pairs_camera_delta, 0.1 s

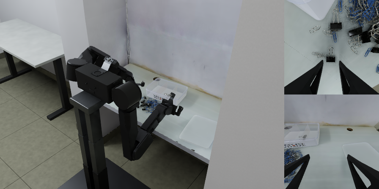R 228 78 1823, 61 -10 79, 76 36 -54, 99. L -68 7 2097, 18 82 55, 0 56 -83, 43. Camera 1214, 0 -83 -56

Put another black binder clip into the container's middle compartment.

R: grip=-1 | L: position x=+0 y=+5 z=+5 rotation rx=+0.6 ry=+0.0 rz=-0.1 grip=+2
